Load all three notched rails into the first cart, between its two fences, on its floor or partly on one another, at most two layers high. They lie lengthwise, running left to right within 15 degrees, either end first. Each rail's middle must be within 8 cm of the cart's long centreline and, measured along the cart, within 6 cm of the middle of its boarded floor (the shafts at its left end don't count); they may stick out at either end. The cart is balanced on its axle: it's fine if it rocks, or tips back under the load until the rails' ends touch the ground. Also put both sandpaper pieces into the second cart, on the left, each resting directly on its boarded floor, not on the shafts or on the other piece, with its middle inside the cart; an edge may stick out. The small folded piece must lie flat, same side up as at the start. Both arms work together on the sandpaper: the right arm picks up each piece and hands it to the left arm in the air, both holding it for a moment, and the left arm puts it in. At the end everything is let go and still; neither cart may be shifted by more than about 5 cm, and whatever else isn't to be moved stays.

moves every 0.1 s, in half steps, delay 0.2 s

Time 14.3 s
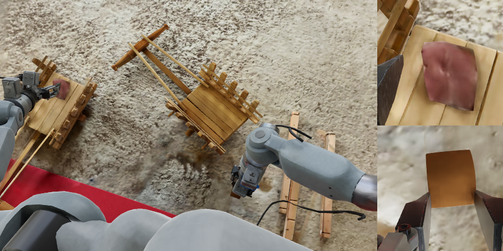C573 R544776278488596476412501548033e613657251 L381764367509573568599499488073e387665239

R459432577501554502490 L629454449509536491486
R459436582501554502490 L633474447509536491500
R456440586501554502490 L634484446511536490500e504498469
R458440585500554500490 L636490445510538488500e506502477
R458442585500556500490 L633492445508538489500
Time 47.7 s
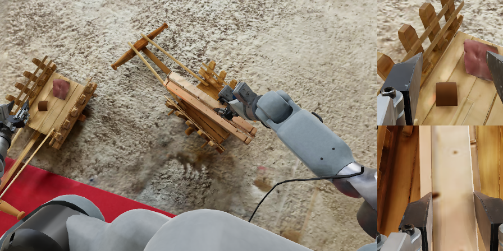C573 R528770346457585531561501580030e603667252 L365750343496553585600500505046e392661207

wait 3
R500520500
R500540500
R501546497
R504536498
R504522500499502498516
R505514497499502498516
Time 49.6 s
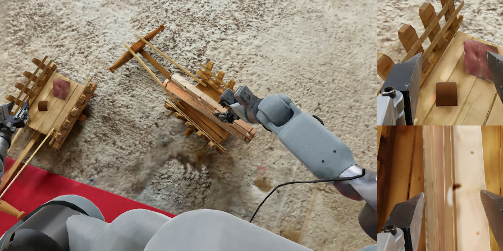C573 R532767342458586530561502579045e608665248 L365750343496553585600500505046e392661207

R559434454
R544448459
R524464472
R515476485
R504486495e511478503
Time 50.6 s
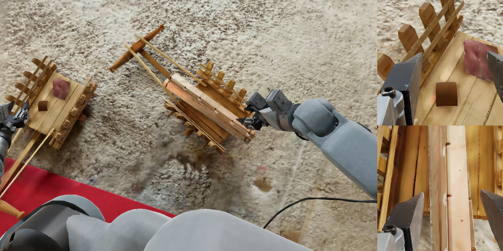C573 R545750332457585531560501580045e625651238 L365750343496553585600500505046e392661207

hold
hold
hold
hold
hold
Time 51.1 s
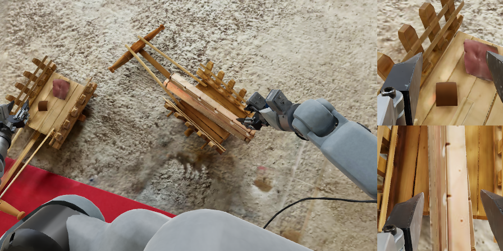C573 R545750332457585531561501580045e625651239 L365750343496553585600500505046e392661207

hold
hold
hold
hold
hold
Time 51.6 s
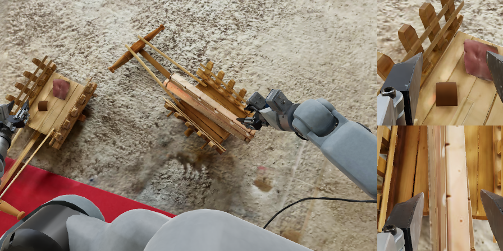C573 R545750332457585531561501580045e625651239 L365750343496553585600500505046e392661207

done
